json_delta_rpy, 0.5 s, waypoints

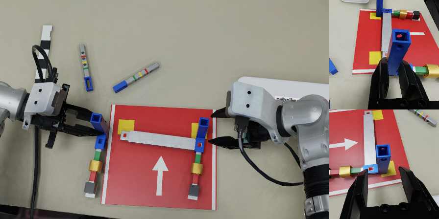R 313 -69 64, -7 78 -63, 100 9 -1, 42. L 272 132 55, 7 -93 -36, -100 -7 1, 16. Camera 99 -29 689, 34 8 -94, 23 -97 0

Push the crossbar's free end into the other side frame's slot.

{"right": {"position": {"x": -2.6, "y": 21.7, "z": -29.2}, "rotation": {"roll": -0.4, "pitch": -0.2, "yaw": -0.6}}, "left": {"position": {"x": -0.2, "y": -0.2, "z": -0.3}, "rotation": {"roll": -0.1, "pitch": 0.2, "yaw": 0.1}, "grip": 0.00}}
